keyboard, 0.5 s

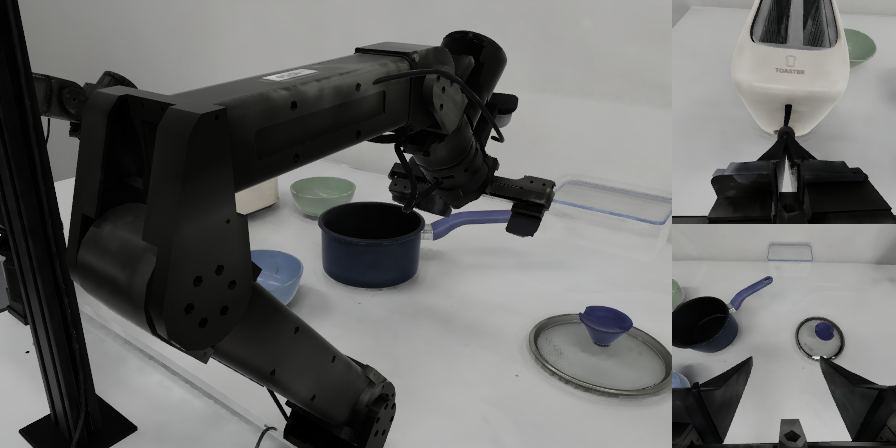R 163 241 595, 44 70 56, 79 0 -61, 87. L -315 331 998, 39 73 56, 82 0 -57, 0. Camera 433, 0 38 92, 100 0 0

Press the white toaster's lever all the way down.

L> f13
